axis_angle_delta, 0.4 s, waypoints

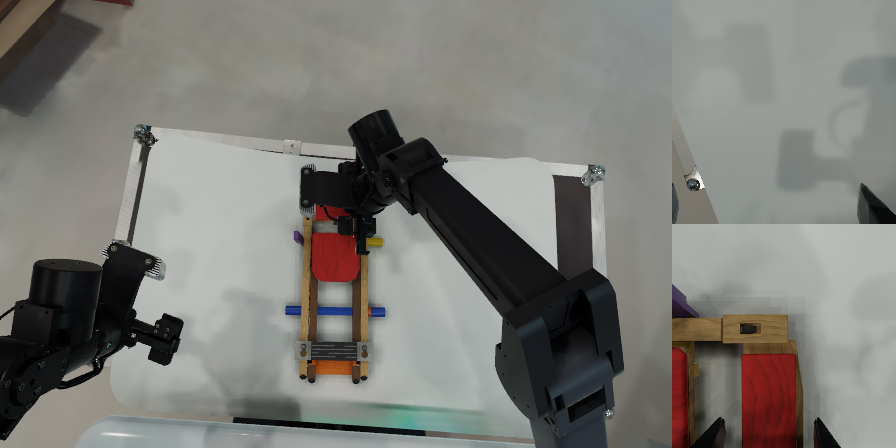R 415 9 33, -3 42 -91, 100 5 -1, 43. L 226 271 120, 24 -7 -97, -26 -97 0, 87. Camera 226 3 759, 22 1 -98, 7 -100 0

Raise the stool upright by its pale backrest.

right position: 0.1 0.5 -1.9; rotation: 0.34 -0.92 -0.21 0.3; gripper: 4.4
left position: 0.0 0.0 0.0; gripper: 8.8
